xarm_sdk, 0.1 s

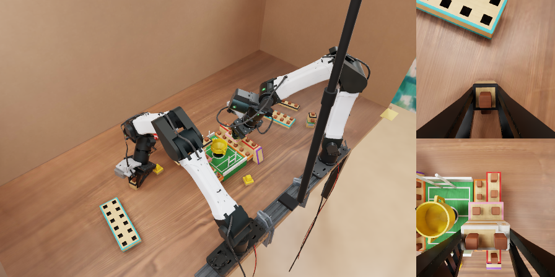R 291 -72 100, 40 -1 -92, -1 -100 1, 63. L 424 339 18, -14 49 -86, 96 29 1, 31. Camera -251 601 912, 52 -48 -70, -68 -73 0
right.set_servo_cartesian([290.7, -71.9, 99.7, 179.7, -23.7, -0.3])
right.set_gripper_position(563)
left.set_servo_cartesian([424.2, 339.2, 18.1, 179.3, -30.6, 107.1])
left.set_gripper_position(278)

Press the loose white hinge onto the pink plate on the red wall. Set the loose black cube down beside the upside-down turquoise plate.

right.set_servo_cartesian([291.5, -72.6, 101.9, 179.6, -24.2, -0.3])
right.set_gripper_position(448)
left.set_servo_cartesian([422.9, 338.0, 17.0, 179.8, -30.2, 107.0])
left.set_gripper_position(163)
